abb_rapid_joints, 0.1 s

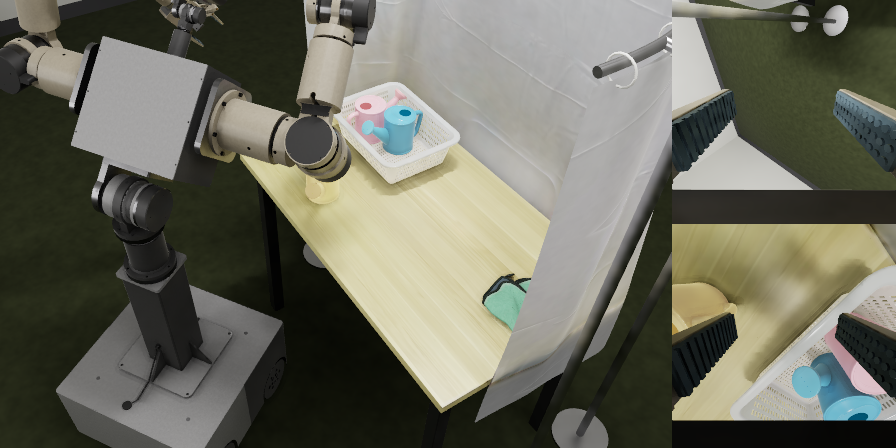R joints 82 98 94 71 0 54 -88, 580 -264 155, 2 -3 -100, 99 12 1, 75. L joints -130 95 53 -105 23 -33 -111, 600 128 314, 60 -17 -78, -65 47 -60, 75. Base. Camera -845 -939 1349, 63 29 -72, 42 -91 0
T_ROB_R: MoveAbsJ [82.5,98.0,93.8,71.5,-0.4,54.0,-88.0], vmax, fine, tool0;
T_ROB_R: g_MoveTo 75.3;
T_ROB_L: MoveAbsJ [-130.2,95.3,53.2,-104.8,22.8,-32.9,-110.9], vmax, fine, tool0;
T_ROB_L: g_MoveTo 75.5;
Set_base [0.0,0.0,0.0];

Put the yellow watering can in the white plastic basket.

T_ROB_R: MoveAbsJ [85.2,99.4,91.4,76.9,4.3,52.2,-76.9], vmax, fine, tool0;
T_ROB_R: g_MoveTo 75.6;
T_ROB_L: g_MoveTo 75.6;
